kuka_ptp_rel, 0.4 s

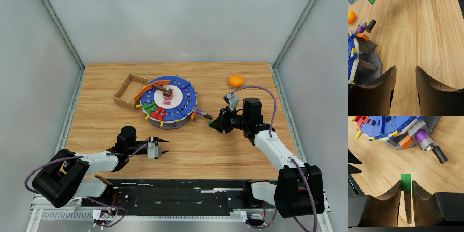R joints 6 70 39 -8 -42 2, 290 -155 126, 49 72 -49, 57 -69 -44, 17. L joints -33 76 13 41 47 43, 203 51 81, 15 -96 -24, -90 -3 -43, 34. Camera -142 -3 941, 50 2 -86, 2 -100 -2

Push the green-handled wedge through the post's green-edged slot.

R: PTP_REL {A1 3.97, A2 4.16, A3 -4.53, A4 5.95, A5 -6.95, A6 1.99}
R: GRIP(0.0)
L: PTP_REL {A1 -4.69, A2 15.24, A3 3.96, A4 9.99, A5 3.00, A6 7.92}
L: GRIP(34.4)
